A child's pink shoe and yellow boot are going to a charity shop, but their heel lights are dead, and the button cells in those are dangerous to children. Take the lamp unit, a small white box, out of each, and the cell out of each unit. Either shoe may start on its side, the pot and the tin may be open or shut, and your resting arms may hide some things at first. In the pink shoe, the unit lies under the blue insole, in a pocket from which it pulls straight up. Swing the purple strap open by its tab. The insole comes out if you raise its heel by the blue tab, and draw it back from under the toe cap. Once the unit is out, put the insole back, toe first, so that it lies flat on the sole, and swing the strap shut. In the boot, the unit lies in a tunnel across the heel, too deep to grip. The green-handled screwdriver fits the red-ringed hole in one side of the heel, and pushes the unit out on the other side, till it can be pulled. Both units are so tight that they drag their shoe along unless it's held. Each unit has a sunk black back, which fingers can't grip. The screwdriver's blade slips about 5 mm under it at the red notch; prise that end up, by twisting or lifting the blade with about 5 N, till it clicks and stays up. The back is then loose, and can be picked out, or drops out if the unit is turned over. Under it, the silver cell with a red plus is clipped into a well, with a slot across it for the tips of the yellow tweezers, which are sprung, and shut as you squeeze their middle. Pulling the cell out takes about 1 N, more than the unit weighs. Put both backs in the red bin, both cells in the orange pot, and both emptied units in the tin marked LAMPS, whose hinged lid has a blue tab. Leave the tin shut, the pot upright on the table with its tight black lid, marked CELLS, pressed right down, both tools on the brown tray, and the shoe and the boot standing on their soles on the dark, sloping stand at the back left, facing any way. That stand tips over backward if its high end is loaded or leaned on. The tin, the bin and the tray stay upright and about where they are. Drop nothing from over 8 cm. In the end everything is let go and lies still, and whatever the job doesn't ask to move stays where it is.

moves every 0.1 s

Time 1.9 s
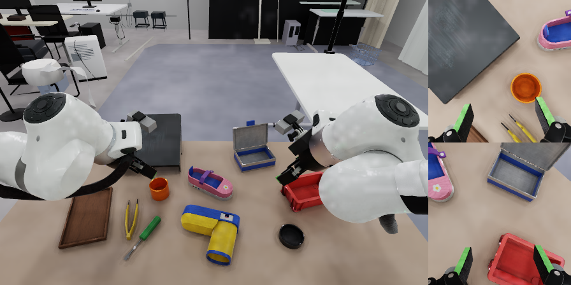C538 R554623371481586548574481564088e607516248 L449628375519587546585509449088e401516251

R494502500500498501492 L504501496501505502500
R489504500500497503492 L507501493503509505500
R483506502500496504495 L516502484506518510500
R482507503500495504500 L521503478508527515500
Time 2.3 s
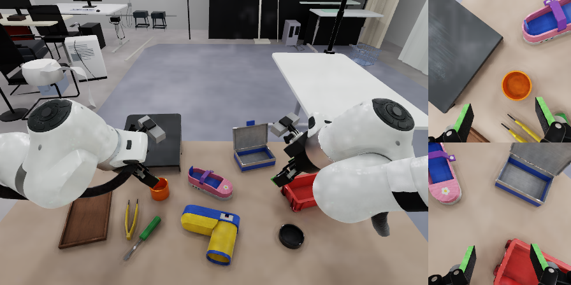C538 R550625370476585546572484568080e608516252 L454628370519586548570522432088e402517250

R480507502499495505500 L525504474509530518500
R480506502500495505500 L525504474510532519500
R481506502500495505500 L526504473511532520500
R480507502500495505500 L526504474510531519500
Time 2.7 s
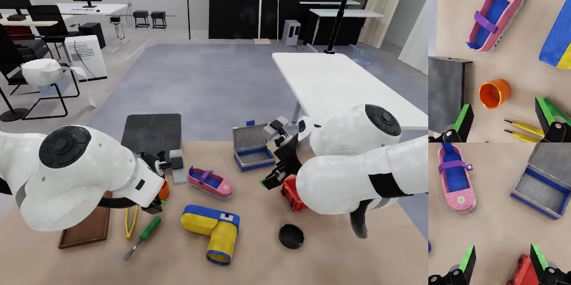C538 R542628371468584544568488572080e608516259 L465630360519584551526545415088e403517245

R481507502500495505500 L526504475510531520500
R481506503501495505500 L526504475510532521500
R481506502501495505500 L525504474510531521500
R481506502501495505500 L526503474510530521500
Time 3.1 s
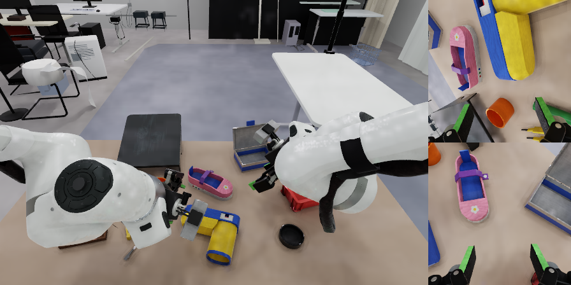C538 R533631371458581541562493578080e607517268 L478632346519582555461557428088e407518240

R481506503501495505500 L526504475510530522500
R481507503501495505500 L526504476510530522500
R480507503501495505500 L526504476510530522500
R479506503501495505500e465502496 L527503475510530523500
